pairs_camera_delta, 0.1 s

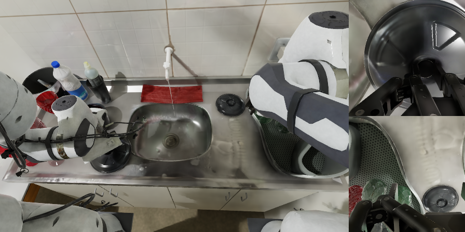R 298 -2 617, 9 47 88, -95 -21 22, 88. L -288 145 820, 6 54 84, -84 48 -25, 26. Camera 914, -7 -55 -83

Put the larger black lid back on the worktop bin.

R: position x=+0 y=+0 z=+0 grip=+1 | L: position x=-2 y=-22 z=-36 rotation rx=-0.3 ry=+0.0 rz=+0.1 grip=-26
